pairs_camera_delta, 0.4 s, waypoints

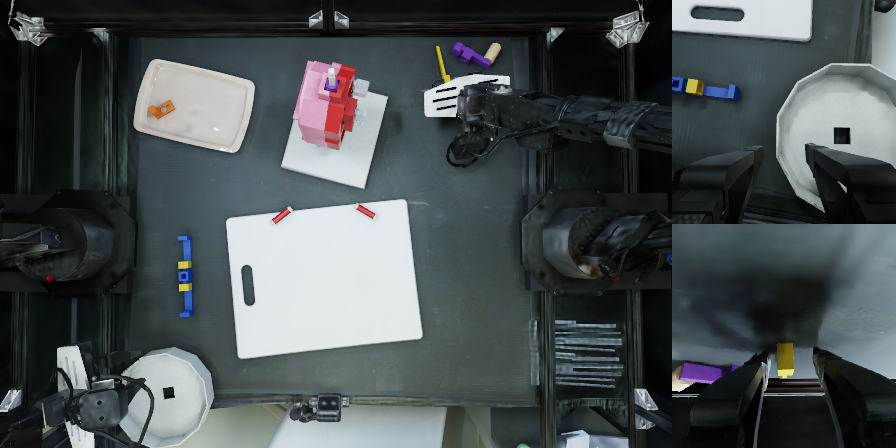R 217 -275 698, -10 -46 88, -98 18 -2, 33. L -346 250 607, 39 -3 92, 17 98 -4, 36. Camera 701, 1 -3 -100

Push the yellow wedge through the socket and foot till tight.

R: position x=+3 y=-3 z=+2 rotation rx=+0.1 ry=+0.5 rz=+0.3 grip=-33 | L: position x=+0 y=+0 z=+0 rotation rx=+0.0 ry=+0.1 rz=+0.1 grip=+1
